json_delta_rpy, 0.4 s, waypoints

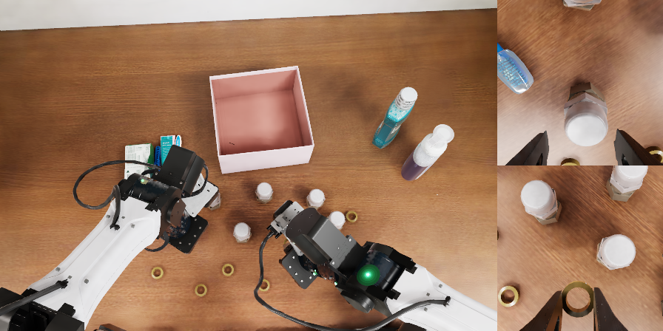R 183 -53 87, 37 34 -87, 67 -74 0, 19. L 222 151 67, 6 -3 -100, -56 -83 -1, 43. Camera 18 17 894, 37 0 -93, -4 -100 -2

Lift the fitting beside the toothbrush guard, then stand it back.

{"right": {"rotation": {"roll": 0.0, "pitch": 0.1, "yaw": 0.1}, "grip": 0.07}, "left": {"position": {"x": -2.2, "y": -1.3, "z": -17.3}, "rotation": {"roll": 1.7, "pitch": 3.1, "yaw": -0.7}, "grip": 0.46}}
